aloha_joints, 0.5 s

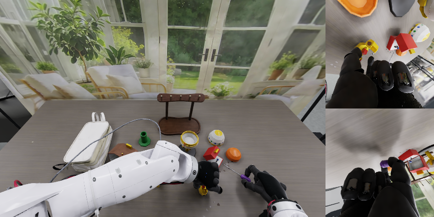R joints -117 -51 80 -96 -29 14 -19, 395 -329 35, 50 56 -66, -74 67 0, 14, tips -12 -138 203, -2 -153 194, -10 -118 108, 4 -115 107, 15 -113 96. L joints 48 -80 -14 -70 96 -36 6, 362 -161 46, 0 0 -100, 9 -100 0, 30, tips -17 138 198, -5 164 187, -8 128 111, 4 125 96, 20 119 86. Camera 167 -8 616, 73 1 -68, 2 -100 0
[0.837, -1.403, -0.240, -1.224, 1.677, -0.621, 0.112, 0.32, -0.017, 0.138, 0.198, -0.005, 0.164, 0.187, -0.008, 0.128, 0.111, 0.004, 0.125, 0.096, 0.020, 0.119, 0.086, -2.045, -0.898, 1.403, -1.676, -0.501, 0.239, -0.325, 0.14, -0.012, -0.138, 0.203, -0.002, -0.153, 0.194, -0.010, -0.118, 0.108, 0.004, -0.115, 0.107, 0.015, -0.113, 0.096]

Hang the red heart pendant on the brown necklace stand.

[0.852, -1.416, -0.221, -1.185, 1.701, -0.593, 0.144, 0.32, -0.017, 0.138, 0.198, -0.005, 0.164, 0.187, -0.008, 0.128, 0.111, 0.004, 0.125, 0.096, 0.020, 0.119, 0.086, -2.045, -0.898, 1.403, -1.676, -0.501, 0.239, -0.325, 0.00, -0.012, -0.139, 0.203, -0.002, -0.153, 0.194, -0.010, -0.118, 0.108, 0.004, -0.116, 0.107, 0.015, -0.113, 0.096]
